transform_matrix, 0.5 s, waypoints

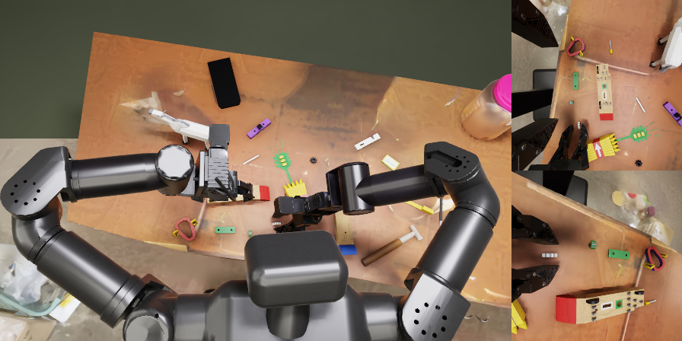R 281 -26 37, -4 50 -87, 100 8 1, 33. L 300 130 243, 0 1 -100, 0 -100 -1, 103. Camera 13 58 1315, 32 -1 -95, -1 -100 1
right matrix: -0.075 0.996 -0.037 0.281 0.863 0.084 0.498 -0.026 0.500 0.005 -0.866 0.037; gripper: 0.033
left matrix: 1.000 0.000 0.003 0.300 0.000 -1.000 0.006 0.130 0.003 -0.006 -1.000 0.243; gripper: 0.103

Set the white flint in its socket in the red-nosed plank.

right matrix: -0.073 0.997 -0.038 0.281 0.863 0.082 0.499 -0.023 0.500 0.004 -0.866 0.024; gripper: 0.032
left matrix: 1.000 -0.001 0.003 0.300 -0.001 -1.000 0.006 0.130 0.003 -0.006 -1.000 0.243
